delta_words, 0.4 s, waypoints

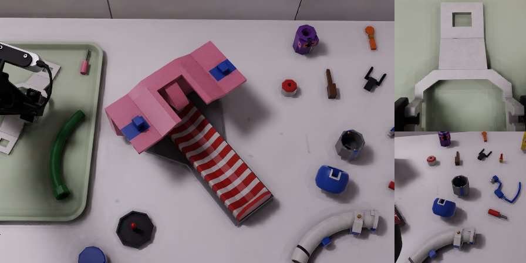R 291 623 130, -3 53 85, 100 7 -1, 100. L -335 822 468, 19 86 48, 93 0 -37, 78. Camera 864, -1 90 43, 100 1 0

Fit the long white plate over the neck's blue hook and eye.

R left 74 up 14 away 52 ccw 27 tipright 2 open 1 L right 48 up 57 away 10 tipnear 1 cw 3 tipright 3 close 10
